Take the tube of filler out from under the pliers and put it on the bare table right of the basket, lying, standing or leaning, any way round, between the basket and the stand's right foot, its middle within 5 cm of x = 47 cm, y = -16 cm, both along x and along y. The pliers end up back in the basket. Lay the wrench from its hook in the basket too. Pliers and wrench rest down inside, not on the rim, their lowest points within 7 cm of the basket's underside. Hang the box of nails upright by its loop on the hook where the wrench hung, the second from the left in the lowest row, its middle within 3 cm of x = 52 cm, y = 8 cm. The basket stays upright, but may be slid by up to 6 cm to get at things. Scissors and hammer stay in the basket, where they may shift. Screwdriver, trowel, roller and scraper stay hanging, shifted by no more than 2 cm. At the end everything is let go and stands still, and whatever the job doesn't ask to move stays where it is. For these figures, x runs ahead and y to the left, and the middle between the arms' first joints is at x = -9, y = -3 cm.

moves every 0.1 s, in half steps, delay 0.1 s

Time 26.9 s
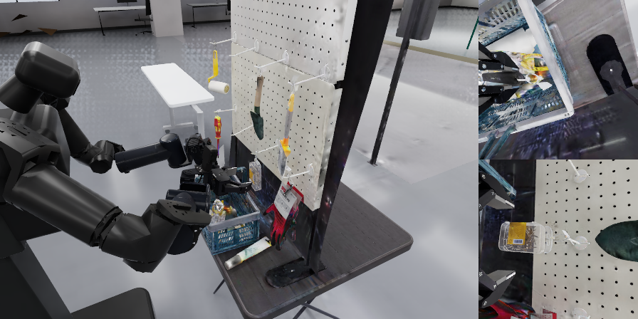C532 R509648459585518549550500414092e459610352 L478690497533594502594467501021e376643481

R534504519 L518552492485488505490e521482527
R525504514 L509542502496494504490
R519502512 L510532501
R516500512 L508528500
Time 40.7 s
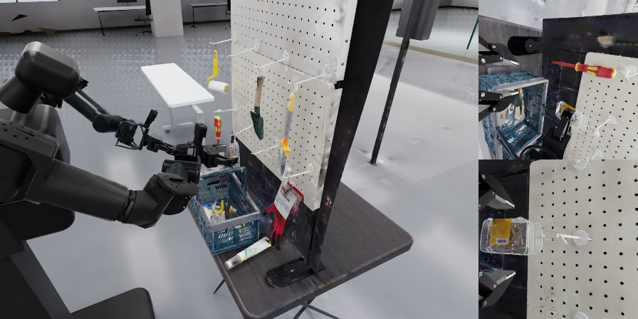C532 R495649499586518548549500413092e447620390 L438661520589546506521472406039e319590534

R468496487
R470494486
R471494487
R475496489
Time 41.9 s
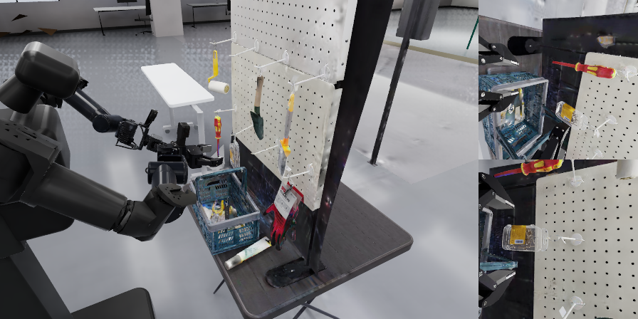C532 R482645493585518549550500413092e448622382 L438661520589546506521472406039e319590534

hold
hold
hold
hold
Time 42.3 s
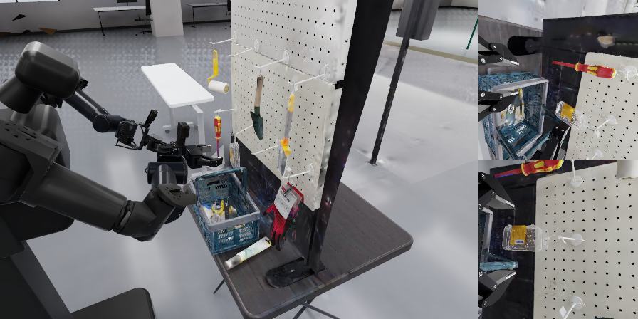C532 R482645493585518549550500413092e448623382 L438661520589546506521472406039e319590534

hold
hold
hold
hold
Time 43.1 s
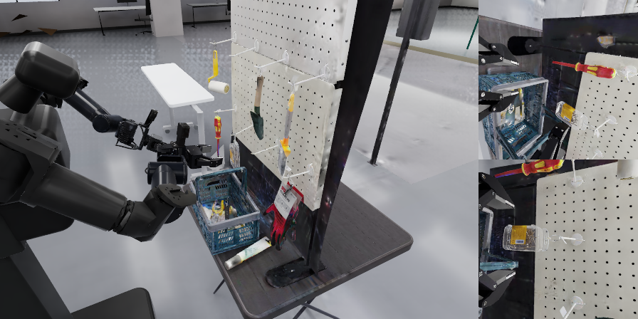C532 R482645493585518549550500413092e448623382 L438661520589546506521472406039e319590534

done
